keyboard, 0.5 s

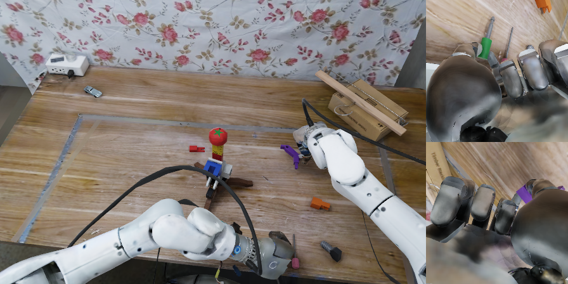R 274 834 565, 1 100 0, -11 0 -99, 13, tips 34 -147 241, 32 -170 241, 29 -143 144, 51 -138 138, 63 -148 117. L 142 867 283, 16 81 57, 96 0 -27, 12, tips -38 158 226, -39 181 227, -14 157 133, 6 159 130, 23 168 117. Camera 891, 0 80 60, 100 0 0

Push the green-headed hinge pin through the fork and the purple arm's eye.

R> x13 L> a3 r26 w3 x12
